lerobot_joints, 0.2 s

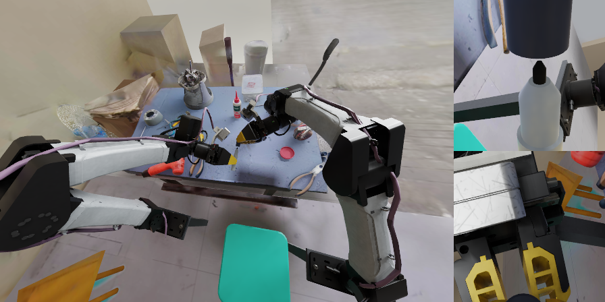R joints 30 142 125 -84 -77 -30, 314 59 171, -53 82 -22, 37 -1 -93, 15. L joints -18 88 39 -1 67 -23, 241 71 144, -5 -95 -30, -36 -26 90, 15. Camera 60 -2 568, 45 21 -87, 23 -97 -12
{"right_j1.pos": 30.4, "right_j2.pos": 142.0, "right_j3.pos": 125.0, "right_j4.pos": -84.2, "right_j5.pos": -77.1, "right_j6.pos": -29.6, "right_grip.pos": 16, "left_j1.pos": -17.9, "left_j2.pos": 87.5, "left_j3.pos": 38.6, "left_j4.pos": -0.9, "left_j5.pos": 66.9, "left_j6.pos": -22.5, "left_grip.pos": 16}

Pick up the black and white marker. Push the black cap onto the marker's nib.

{"right_j1.pos": 30.6, "right_j2.pos": 140.9, "right_j3.pos": 123.1, "right_j4.pos": -82.1, "right_j5.pos": -77.0, "right_j6.pos": -28.2, "right_grip.pos": 0, "left_j1.pos": -17.9, "left_j2.pos": 87.5, "left_j3.pos": 38.6, "left_j4.pos": -0.9, "left_j5.pos": 66.9, "left_j6.pos": -22.5, "left_grip.pos": 0}
